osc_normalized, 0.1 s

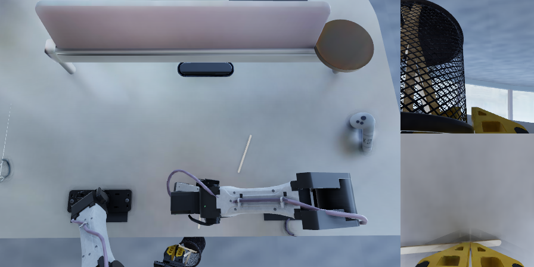R 23 -28 14, 17 4 -99, 98 -12 16, 0. L -161 64 -73, 67 -22 -71, 20 97 -11, 7. Camera 2 -2 846, 26 -2 -97, -1 -100 1

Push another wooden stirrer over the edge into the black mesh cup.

[-0.073, 0.021, 0.000, -0.007, 0.001, -0.003, 1.00, 0.000, 0.000, 0.000, 0.000, 0.000, 0.000, 1.00]
